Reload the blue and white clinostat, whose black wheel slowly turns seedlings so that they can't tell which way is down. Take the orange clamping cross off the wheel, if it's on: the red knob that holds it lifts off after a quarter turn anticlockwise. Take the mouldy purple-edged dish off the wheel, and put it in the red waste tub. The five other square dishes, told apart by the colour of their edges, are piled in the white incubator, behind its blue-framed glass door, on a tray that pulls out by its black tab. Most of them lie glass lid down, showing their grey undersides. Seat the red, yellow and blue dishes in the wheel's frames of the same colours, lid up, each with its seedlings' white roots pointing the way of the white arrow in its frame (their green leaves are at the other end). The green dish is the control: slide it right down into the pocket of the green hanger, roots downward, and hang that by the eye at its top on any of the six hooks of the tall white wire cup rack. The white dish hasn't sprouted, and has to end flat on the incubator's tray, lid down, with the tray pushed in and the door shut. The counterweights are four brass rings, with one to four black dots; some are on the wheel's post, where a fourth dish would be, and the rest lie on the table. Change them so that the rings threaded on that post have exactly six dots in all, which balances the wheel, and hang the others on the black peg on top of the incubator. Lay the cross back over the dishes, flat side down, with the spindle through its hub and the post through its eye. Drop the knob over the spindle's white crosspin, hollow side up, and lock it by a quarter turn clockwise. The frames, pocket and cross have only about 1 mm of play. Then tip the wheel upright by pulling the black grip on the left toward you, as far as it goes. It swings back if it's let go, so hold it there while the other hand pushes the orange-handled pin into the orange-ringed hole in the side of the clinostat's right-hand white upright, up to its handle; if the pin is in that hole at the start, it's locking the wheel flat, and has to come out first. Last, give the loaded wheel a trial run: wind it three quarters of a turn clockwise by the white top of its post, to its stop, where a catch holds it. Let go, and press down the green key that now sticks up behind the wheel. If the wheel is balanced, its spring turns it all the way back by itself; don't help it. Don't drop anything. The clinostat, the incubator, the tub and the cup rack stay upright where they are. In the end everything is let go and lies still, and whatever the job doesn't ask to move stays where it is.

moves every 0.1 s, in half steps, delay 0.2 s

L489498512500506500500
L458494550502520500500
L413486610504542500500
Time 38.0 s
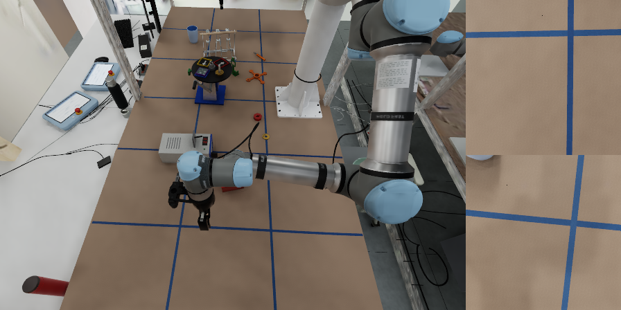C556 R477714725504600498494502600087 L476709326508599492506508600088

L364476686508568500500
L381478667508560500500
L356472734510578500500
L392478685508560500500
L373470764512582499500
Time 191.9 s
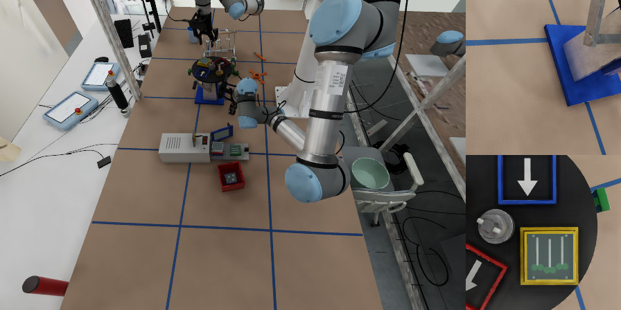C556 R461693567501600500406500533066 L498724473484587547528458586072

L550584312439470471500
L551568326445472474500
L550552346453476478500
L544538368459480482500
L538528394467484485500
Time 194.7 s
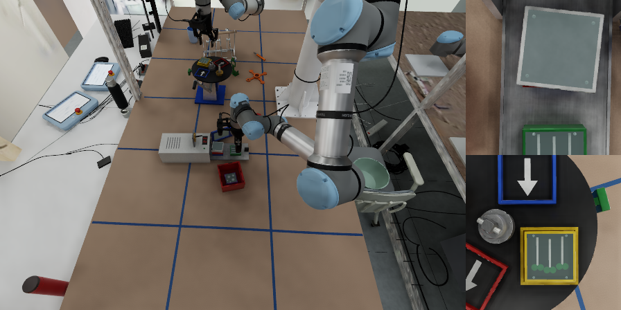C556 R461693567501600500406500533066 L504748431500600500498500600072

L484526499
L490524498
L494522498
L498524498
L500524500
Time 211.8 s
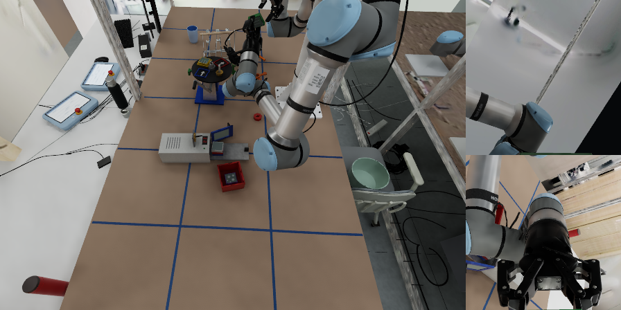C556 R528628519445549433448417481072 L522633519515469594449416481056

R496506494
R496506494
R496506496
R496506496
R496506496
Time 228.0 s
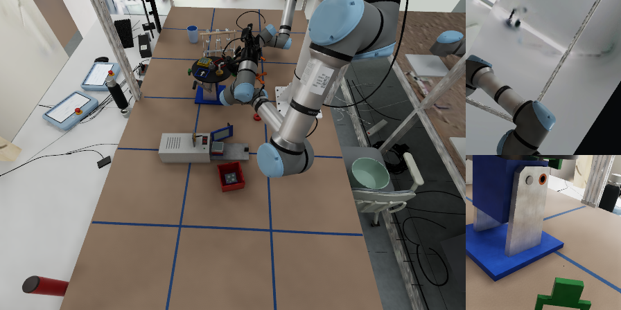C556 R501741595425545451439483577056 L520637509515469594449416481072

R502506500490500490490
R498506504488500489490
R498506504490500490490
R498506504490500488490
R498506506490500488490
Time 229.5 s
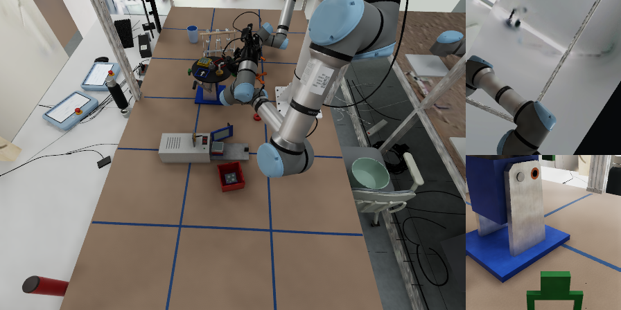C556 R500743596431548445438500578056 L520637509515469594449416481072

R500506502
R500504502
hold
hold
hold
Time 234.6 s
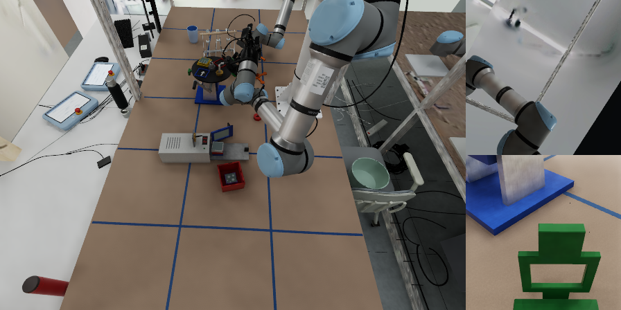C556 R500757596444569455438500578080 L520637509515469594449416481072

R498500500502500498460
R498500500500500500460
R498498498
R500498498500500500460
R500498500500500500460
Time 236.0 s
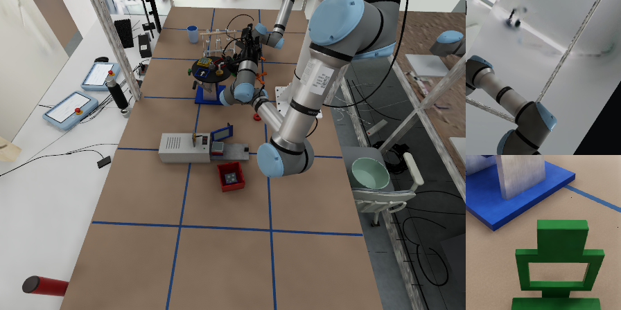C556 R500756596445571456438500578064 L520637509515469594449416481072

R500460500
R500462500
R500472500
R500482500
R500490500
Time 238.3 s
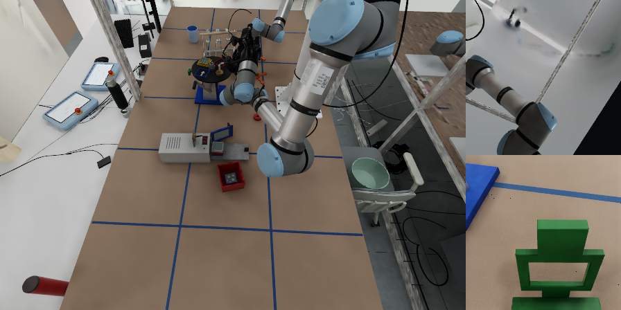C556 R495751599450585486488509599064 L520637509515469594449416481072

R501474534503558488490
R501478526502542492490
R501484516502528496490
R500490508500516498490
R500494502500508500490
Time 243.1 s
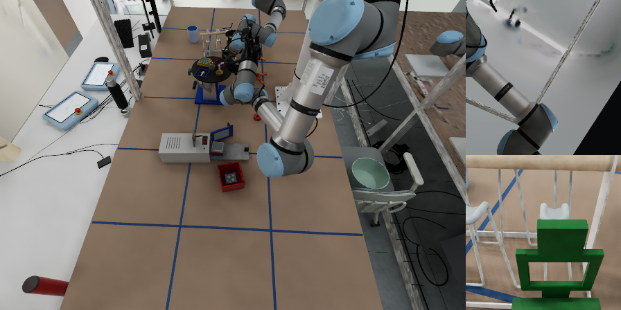C556 R494739620485571569598500521064 L520637509515469594449416481072

R495498532
R495498528
R495498526
R495500524
R497500522
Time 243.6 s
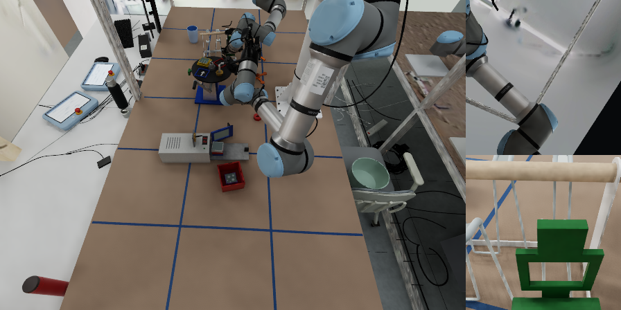C556 R493739624486571569598500520064 L520637509515469594449416481072

R497500520
R497498518
R497498518
R497498516
R499498512
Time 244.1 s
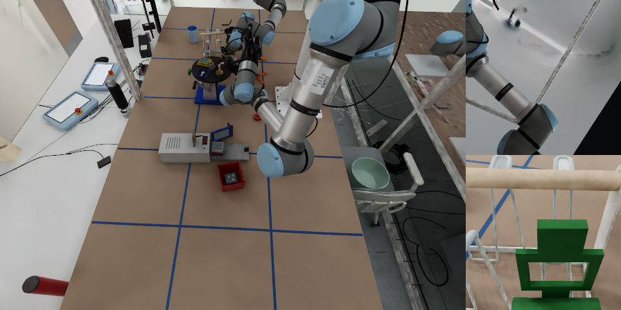C556 R492739628486571569598500520064 L520637509515469594449416481072

R499500512
R498500510
R498500510
R498498510
R498498510
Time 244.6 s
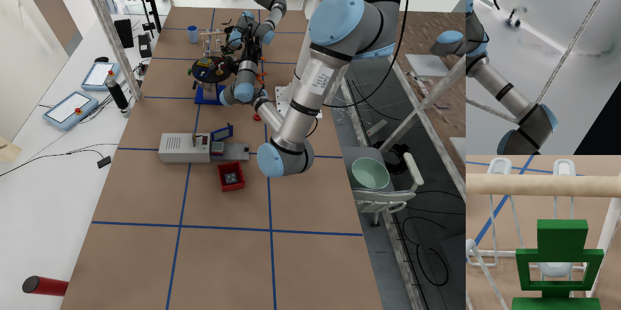C556 R492739629486571569598500520064 L520637509515469594449416481072

R498498508
R498498508
R500500506
R500500506
R500500508
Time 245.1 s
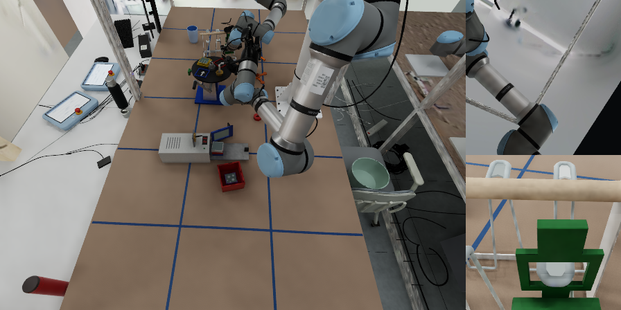C556 R492739631486571569598500520064 L520637509515469594449416481072

R498498508
R498498508
R498498508
R498498508
R498498508
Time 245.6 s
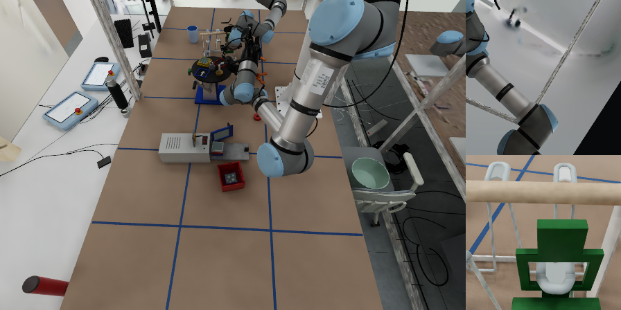C556 R491739632486571569598500520064 L520637509515469594449416481072

R500500506
R500500504
hold
hold
hold
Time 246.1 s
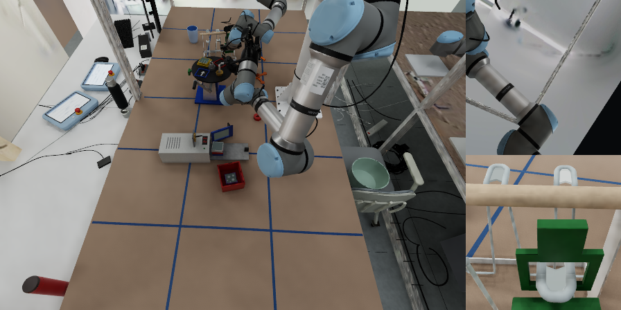C556 R491739633486571569598500520064 L520637509515469594449416481072

R500502500
R500508502
R500512502
R500516504
R500514504
R500510502
R502508502502502500522
R502506500502500500522
R502504500502500500522
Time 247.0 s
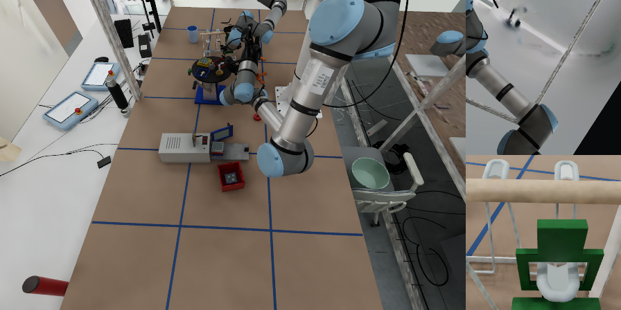C556 R491740633486571569598501520064 L520637509515469594449416481072

R502504498502500498522
R502502498500500498517
hold
hold
hold
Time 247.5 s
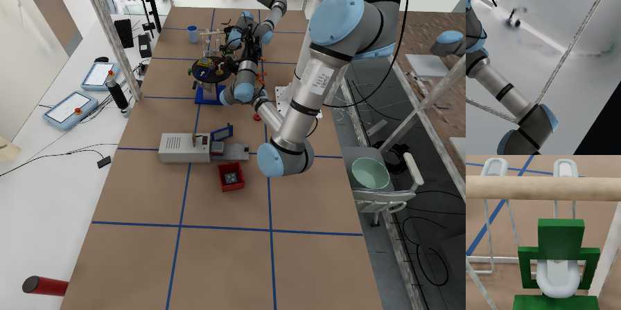C556 R491741633486570570598500520085 L520637509515469594449416481072

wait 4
R500498492
R501496486
R503496480
R503496476
R505498478
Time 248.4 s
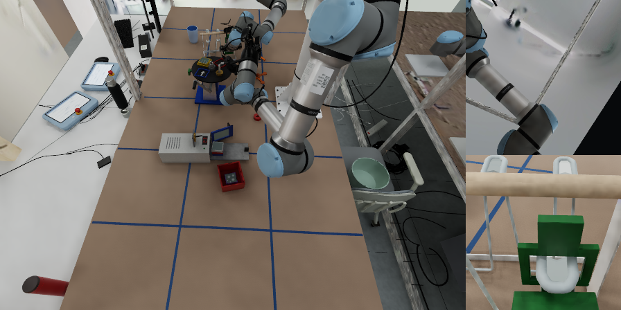C556 R491741633487571569598500519085 L520637509515469594449416481072

R505498478
R505498480
R505498482
R505500482
R505500484
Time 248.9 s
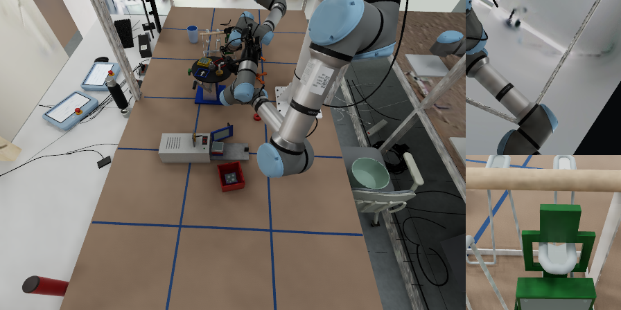C556 R492740629486571569598500519085 L520637509515469594449416481072

R505500484
R503500486
R503500486
R504500490
R503492486
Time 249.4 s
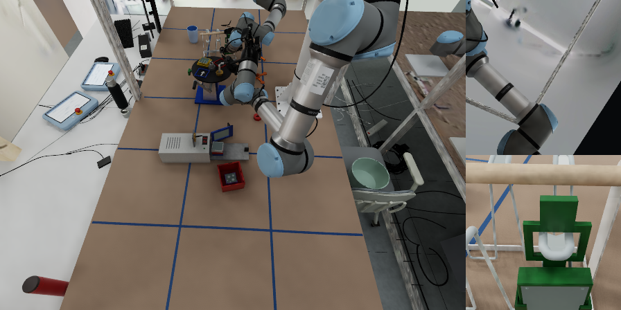C556 R492740627486571569598500519085 L520637509515469594449416481072

R505484480
R505486482
R505488486
R504492490
R502496494
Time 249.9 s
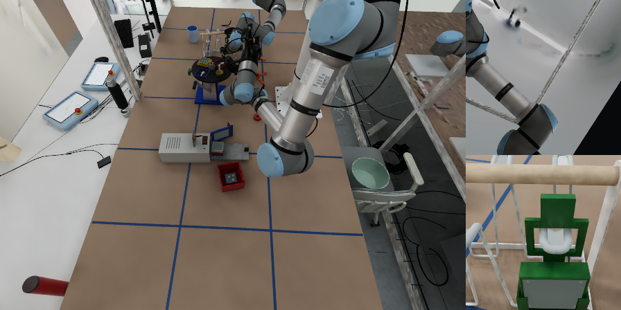C556 R493738625487571569598500519085 L520637509515469594449416481072

R502498496
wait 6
L498502502
L494508504496496502500
L484518509490490506500
L473532515482484511500
L461548518475480515500
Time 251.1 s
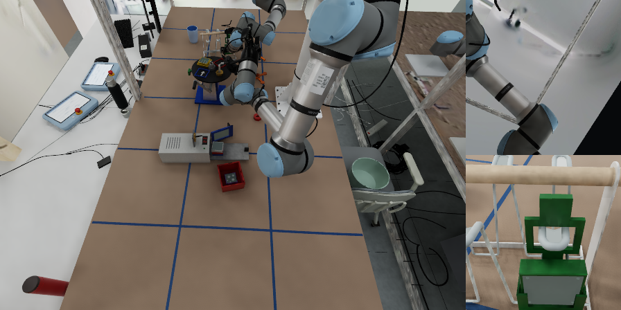C556 R493738624486571569598500520085 L520637509515470594450416481072

L449564520469474519500
L437580519461470524500
L427598515453468528500
L418616507445466530500
L412634498437466535500
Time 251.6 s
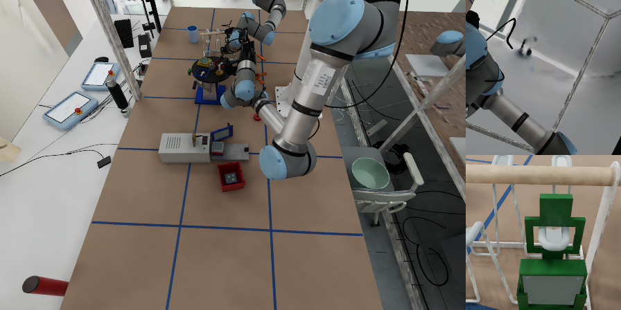C556 R493738624486571569598500520085 L513646512505486599460409489072

L407650482430468537500
L404664464424470537500
L404676444418474538500
L409684424412480538500
L414690402407486536500
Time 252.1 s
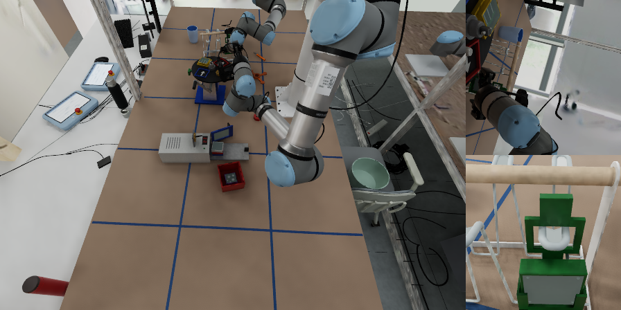C556 R493738624486571569598500520085 L500668511487520597477404517072

L421692377403490532500
L432692357403496528500
L443686336401502524500
L456678320403506518500
L470664305404510512500
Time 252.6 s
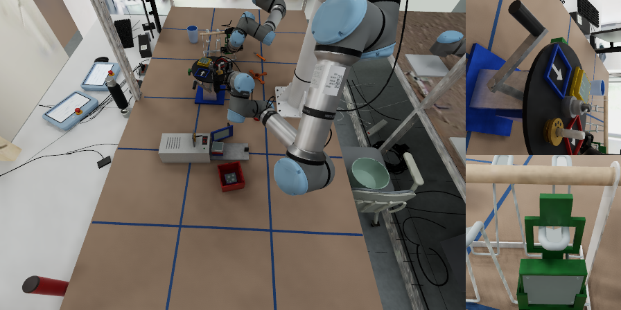C556 R493738624486571569598500520085 L487697495474560576490420560072

L483650297408514506500
L495634292412516500500
L507618294418518495500
L518600299424518491500
L524582309431518489500
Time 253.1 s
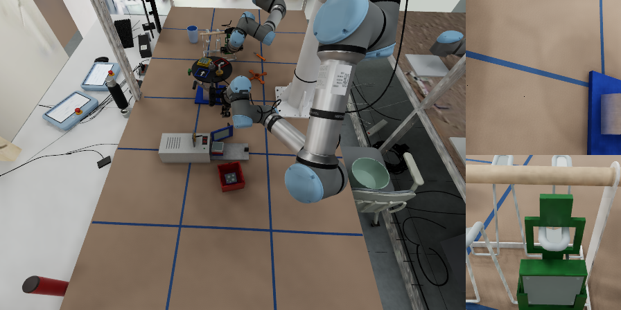C556 R493738624486571569598500520085 L484721465474588540499458591072

L529566325439518487500
L529552343447516486500
L528540367455514486500
L525528393465510487500
L519518423476508491500
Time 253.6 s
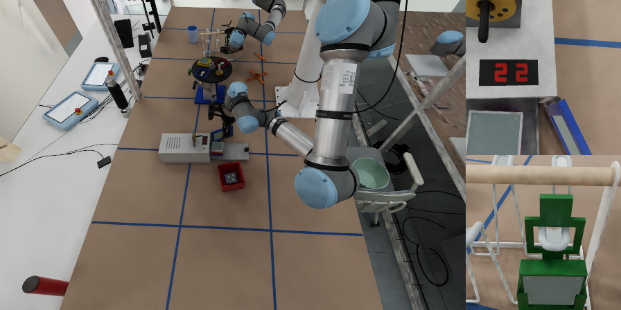C556 R493738624486571569598500520085 L488732439482598511506490599072

L512510449484504495500
L507504472492502496500
L503500484
L502500492
L500498494
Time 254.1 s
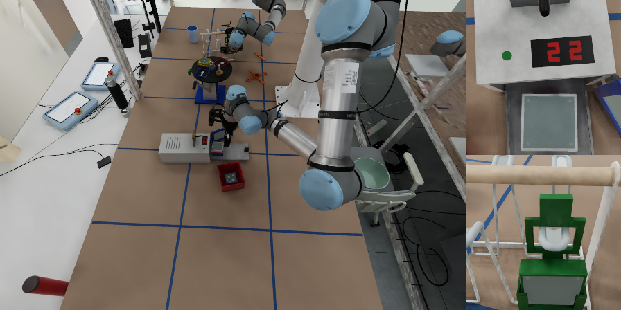C556 R493738624486571569598500520085 L490735430486599502509500600072

hold
hold
hold
hold
hold
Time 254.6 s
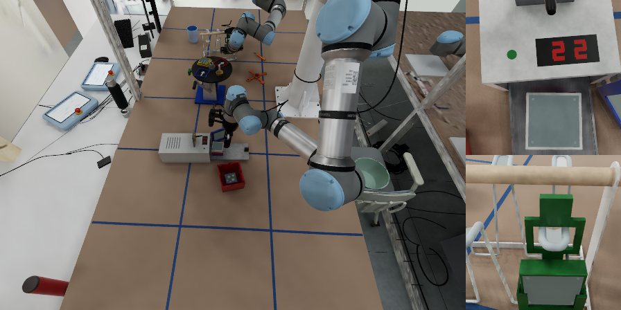C556 R493738624486571569598500520085 L490735429487599501509500600072

hold
L490508502
L482516503
L472524505
L474522505
L470524505
L468524505
L464528506
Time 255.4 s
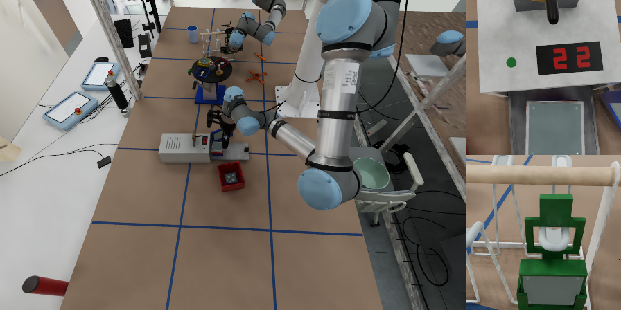C556 R493738624486571569598500520085 L487737429487599501509500600072

L470524503
L468524503
L468526503
L466526503
L470524503
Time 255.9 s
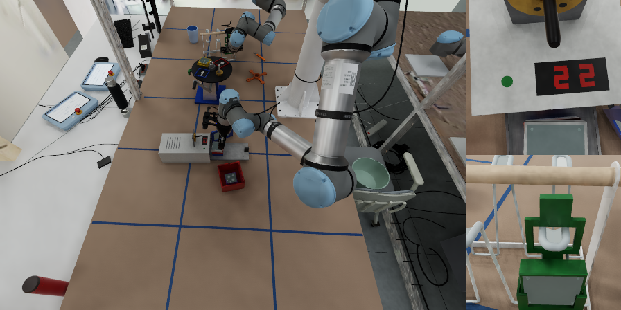C556 R493738624486571569598500520085 L482740430487599501509500600072

L478522503
L486522503
L492522502
L496522502
L498524502
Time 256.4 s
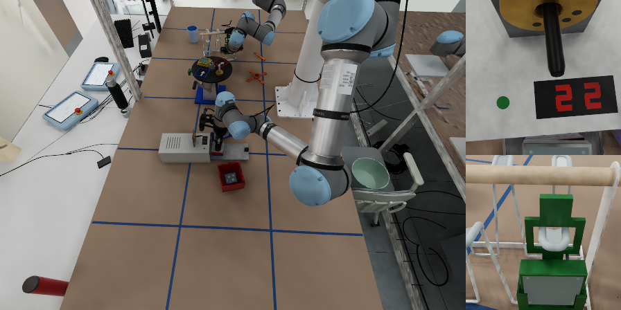C556 R493738624486571569598500520085 L479744430487599501509500600072

L500524504
L500520504
L500514504
L500510504
L500506502
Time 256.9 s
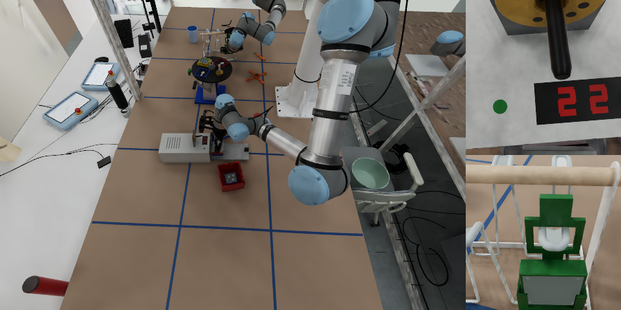C556 R493738624486571569598500520085 L479746430487599501509500600072

L502504502500500500460
L502504502500500500460
L502502502500500500460
hold
L500500500500500500460
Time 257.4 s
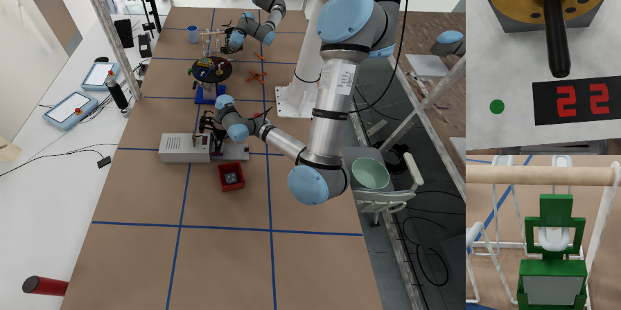C556 R493738624486571569598500520085 L479747430487599501509500600056

L500500500500500500460
L500500500500500500460
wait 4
L500488500
L502476500
L502470500
L500460500
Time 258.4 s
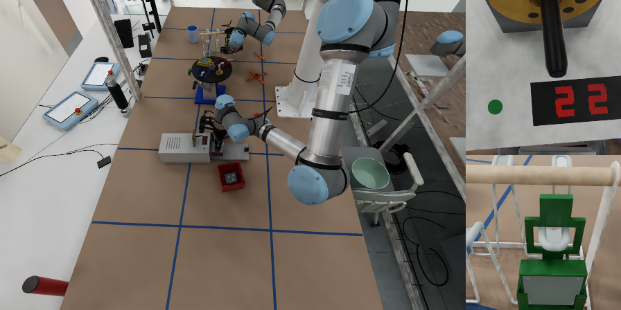C556 R493738624486571569598500520085 L479747430486599501509500600056

L498456496
L498458496
L498466496
L500476496
L500486496
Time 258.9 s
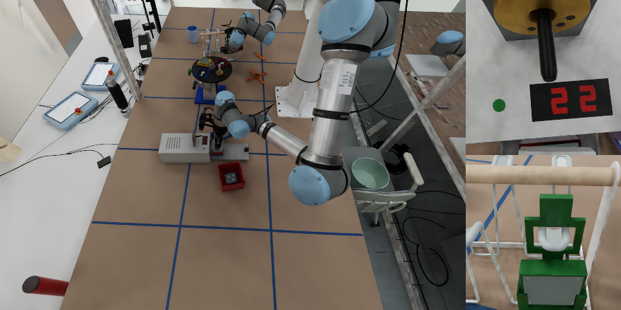C556 R493738624486571569598500520085 L479742431486599501509500600056

L500490496
L498494496
L498494498
L498496498
hold
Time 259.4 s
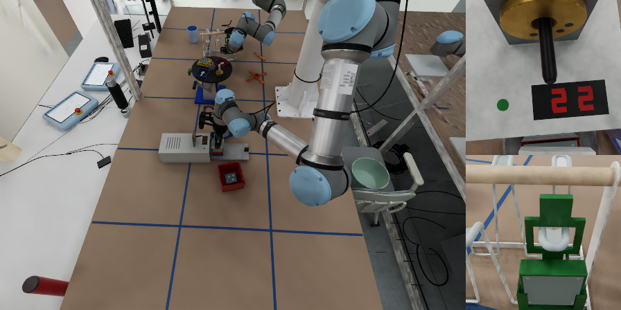C556 R493738624486571569598500520085 L479740431486599501509500600056

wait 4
L512502499
L524502501500496500490
L536502500
L544502502500494500490
L548502502
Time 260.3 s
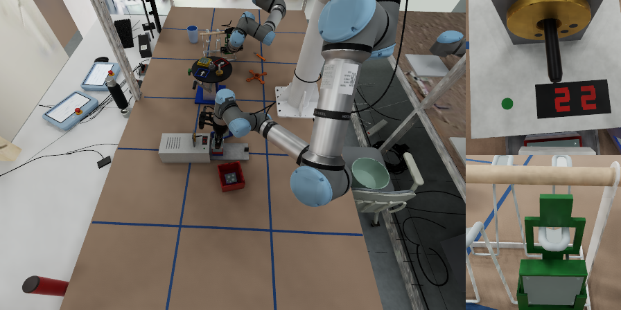C556 R493738624486571569598500520085 L480740430486599501508500600056

L550502502500494500490
L546504502
L546504502500494500490
L546504502
L548502504500494500490
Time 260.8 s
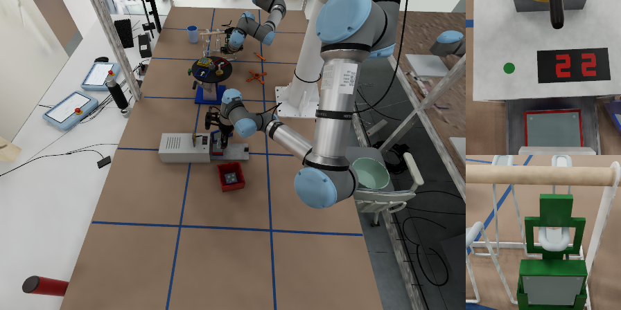C556 R493738624486571569598500520085 L487740430486599501505500600056

L550502504
L550502504500494500490
L550502502
L546502502500494500490
L536514502
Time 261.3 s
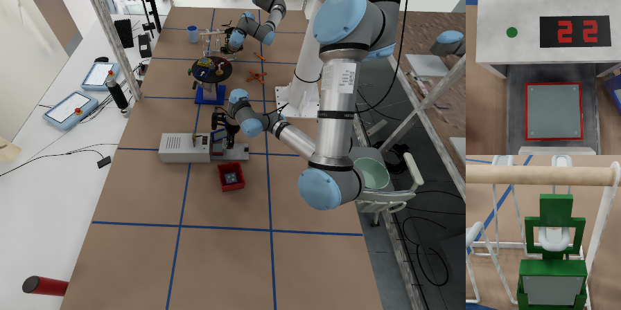C556 R493738624486571569598500520085 L494740430486599500502500600056

L528526503
L522532501
L518540501
L516546499
L516544499
